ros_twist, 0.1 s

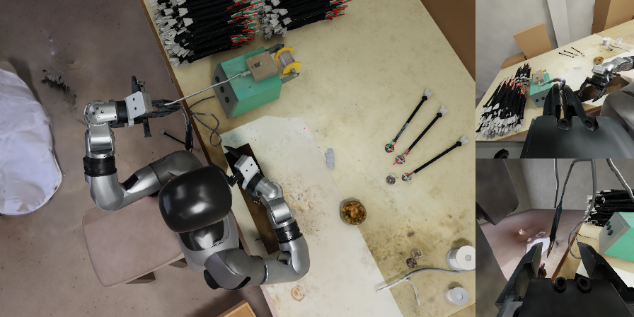R 91 150 124, -49 87 -10, 87 49 -7, 57. L 25 240 321, 94 -12 -31, -22 -94 -28, 4. Camera 14 -166 1153, 11 27 -96, 93 -38 0

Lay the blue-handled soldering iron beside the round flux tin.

right_twist: {linear: {x: 0.006, y: 0.009, z: -0.012}, angular: {x: -0.03, y: -0.02, z: -0.02}}
right_gripper: {position: 0.056}
left_twist: {linear: {x: 0.000, y: 0.000, z: 0.000}, angular: {x: 0.00, y: 0.00, z: 0.00}}
left_gripper: {position: 0.000}
